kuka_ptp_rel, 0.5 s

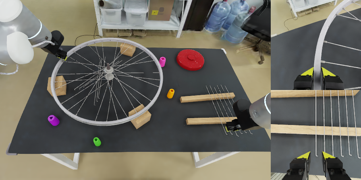R joints -70 0 54 143 -73 47 38, 389 -436 72, 11 1 -99, 8 -100 0, 24. L joints 3 -45 15 73 31 50 22, 797 388 84, 32 -13 -94, -39 -92 0, 14. Camera 150 15 722, 56 -4 -83, -1 -100 4

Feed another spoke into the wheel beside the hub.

R: PTP_REL {A1 -0.11, A2 -5.39, A3 -3.69, A4 -0.72, A5 -8.23, A6 -0.37, A7 4.03}
R: GRIP(10.9)
L: GRIP(0.0)
